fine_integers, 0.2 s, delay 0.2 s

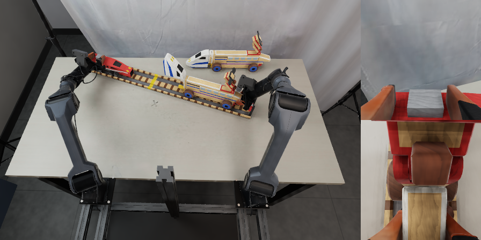R 415 -290 56, 17 47 -87, 94 -33 1, 31. L 649 416 95, 93 -32 -17, -32 -95 -1, 53. Camera -192 -49 903, 50 3 -86, 3 -100 -2
41506,-29024,5582,-22686,-16132,-6074,3109,64914,41620,9503,22278,-3788,18799,5330

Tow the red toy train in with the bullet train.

41513,-29003,5581,-22684,-16138,-6075,1725,65029,41373,9404,22336,-3805,18746,5453
